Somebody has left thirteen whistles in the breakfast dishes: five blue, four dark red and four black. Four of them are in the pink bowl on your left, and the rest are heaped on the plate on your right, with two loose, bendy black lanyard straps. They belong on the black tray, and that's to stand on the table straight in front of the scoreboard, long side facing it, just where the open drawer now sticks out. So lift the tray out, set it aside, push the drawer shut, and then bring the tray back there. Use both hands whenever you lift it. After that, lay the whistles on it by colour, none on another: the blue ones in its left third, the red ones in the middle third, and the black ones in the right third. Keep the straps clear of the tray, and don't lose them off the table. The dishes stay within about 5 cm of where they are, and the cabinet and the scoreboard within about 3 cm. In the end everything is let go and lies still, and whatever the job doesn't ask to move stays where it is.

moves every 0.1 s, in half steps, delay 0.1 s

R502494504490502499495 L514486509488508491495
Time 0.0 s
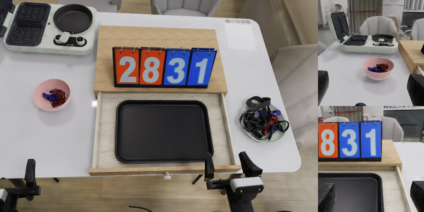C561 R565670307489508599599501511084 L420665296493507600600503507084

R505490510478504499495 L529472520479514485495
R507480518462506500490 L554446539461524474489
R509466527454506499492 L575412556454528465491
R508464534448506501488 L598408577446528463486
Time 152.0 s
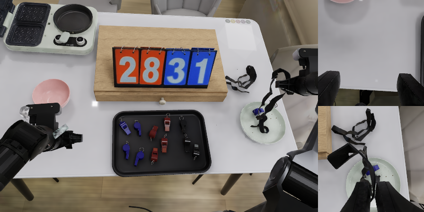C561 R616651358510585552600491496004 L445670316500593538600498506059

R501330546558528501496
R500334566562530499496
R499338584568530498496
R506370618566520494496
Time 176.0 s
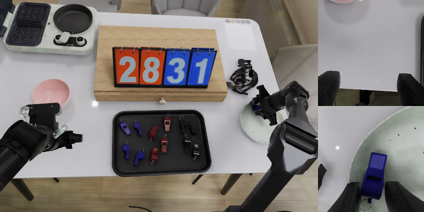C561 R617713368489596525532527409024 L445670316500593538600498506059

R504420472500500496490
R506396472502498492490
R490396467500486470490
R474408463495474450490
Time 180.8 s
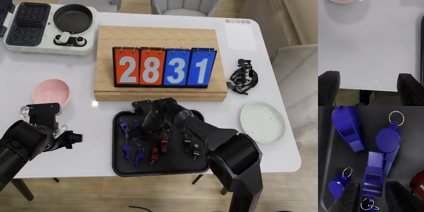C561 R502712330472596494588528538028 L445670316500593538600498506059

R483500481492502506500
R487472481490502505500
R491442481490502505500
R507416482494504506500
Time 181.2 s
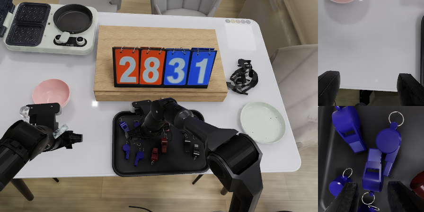C561 R502711330472596494588528537030 L445670316500593538600498506059

R523400481498506504500
R566408474506516498508
R602420466514524493507
R631430457519530489510
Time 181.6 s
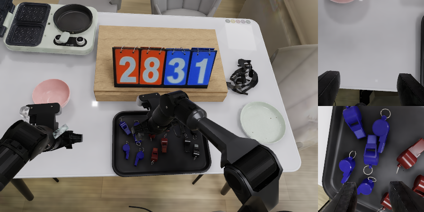C561 R510695329473596500590525535035 L445670316500593538600498506059

R643434456521532487507
R647432458523532487510
R649432458523532485507
R644438460521530485509
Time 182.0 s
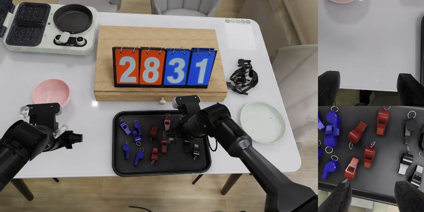C561 R536680323483596522597512522048 L445670316500593538600498506059

R640444464519530485507
R614458470515524489507
R589472477511516491500
R545494488502506494500
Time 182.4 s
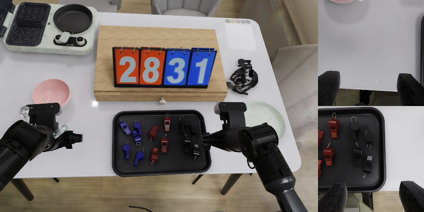C561 R560667317497592539600501505058 L445670316500593538600498506059

R512508499
R494518506492498502500
R487520509492496502500
R487520509492498502500
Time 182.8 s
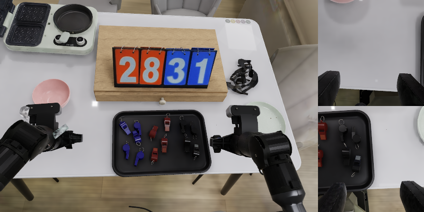C561 R565665316500591542600499502059 L445670316500593538600498506059

R487520509492496502500
R489518509494498502500
R492512508
R492506506
R492500504
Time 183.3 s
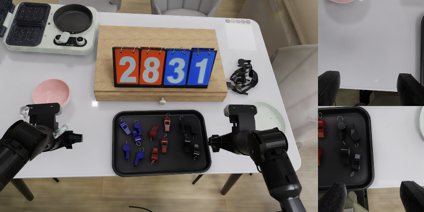C561 R565667316501592539600498502059 L445670316500593538600498506059

R494500502
hold
hold
hold
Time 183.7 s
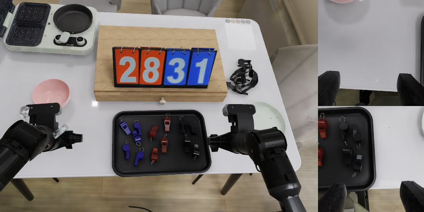C561 R564667317500592539600499503059 L445670316500593538600498506059

hold
hold
hold
hold
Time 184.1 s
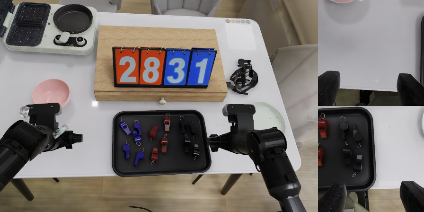C561 R564667317500592539600499503059 L445670316500593538600498506059

hold
hold
hold
hold
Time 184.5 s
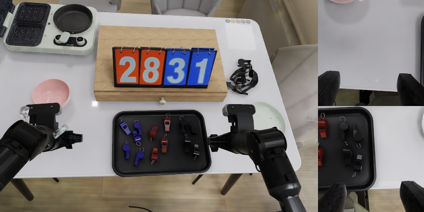C561 R564667317500592539600499503059 L445670316500593538600498506059

hold
hold
hold
hold
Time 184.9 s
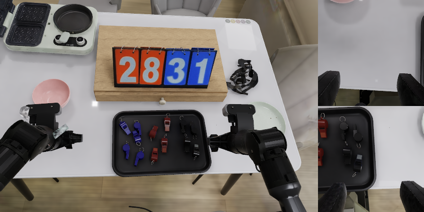C561 R564667317500592539600499503059 L445670316500593538600498506059

done
